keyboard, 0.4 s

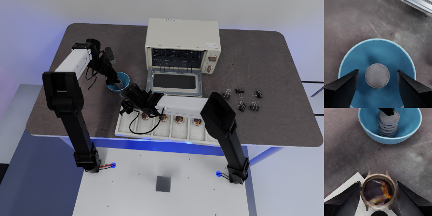R -135 788 483, -46 70 55, 76 -1 65, 45. L -212 764 602, 43 88 20, 41 1 -91, 50. Camera 857, 1 87 49, 100 -2 0

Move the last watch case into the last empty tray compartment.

R> a8 f6 s28 k2 q4 l1 x13
